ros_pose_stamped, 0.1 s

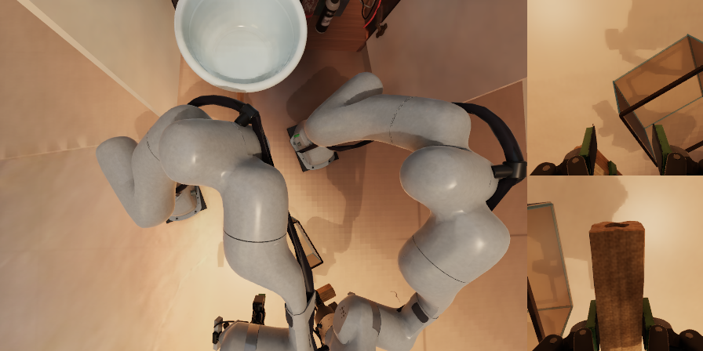R -586 -55 146, 0 1 -100, -100 -7 0, 38. L -484 121 238, 5 -22 -97, 93 -35 12, 55. Camera -109 41 962, 1 -10 -100, -35 -93 9
right_pose: {position: {x: -0.5864, y: -0.0548, z: 0.1456}, orientation: {x: -0.731, y: 0.682, z: 0.005, w: 0.003}}
right_gripper: {position: 0.0379}
left_pose: {position: {x: -0.4842, y: 0.1212, z: 0.2385}, orientation: {x: 0.821, y: 0.560, z: -0.043, w: 0.104}}
left_gripper: {position: 0.0549}

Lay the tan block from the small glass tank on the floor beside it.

right_pose: {position: {x: -0.5948, y: -0.0482, z: 0.1376}, orientation: {x: -0.737, y: 0.675, z: 0.004, w: 0.005}}
right_gripper: {position: 0.0000}
left_pose: {position: {x: -0.4821, y: 0.0851, z: 0.2396}, orientation: {x: 0.814, y: 0.567, z: -0.063, w: 0.109}}
left_gripper: {position: 0.0545}
